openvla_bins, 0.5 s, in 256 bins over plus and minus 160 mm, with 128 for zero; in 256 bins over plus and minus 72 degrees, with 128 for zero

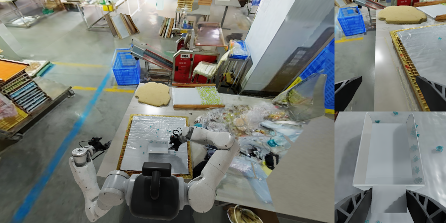R 26 295 1154, -59 54 61, 4 -73 68, 42. L -490 229 1083, 23 -24 94, 95 25 -17, 80. Camera 1216, 2 -63 -78

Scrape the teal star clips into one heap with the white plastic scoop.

205 160 99 130 116 112 0 128 128 128 128 128 128 255
